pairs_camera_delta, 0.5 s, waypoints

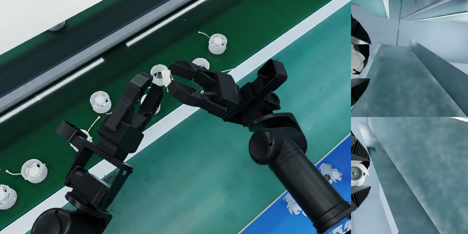R -4 -77 626, -84 -25 -48, -8 -83 55, 39. L -46 -68 642, 50 -86 13, -27 -29 -92, 56. Camera 768, 0 -45 -89

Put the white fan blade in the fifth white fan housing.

R: rotation rx=+0.0 ry=+0.0 rz=+0.1 grip=-7 | L: position x=+21 y=-6 z=-5 rotation rx=+0.2 ry=-0.1 rz=+0.2 grip=-2
